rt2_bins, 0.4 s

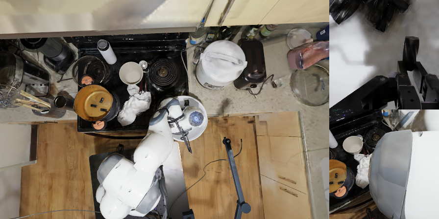R 376 -397 83, 25 -2 -97, 97 -4 25, 16. Camera 261 -240 1250, 12 -2 -99, -19 -98 0

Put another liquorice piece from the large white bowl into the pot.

0 128 128 128 127 129 129 210
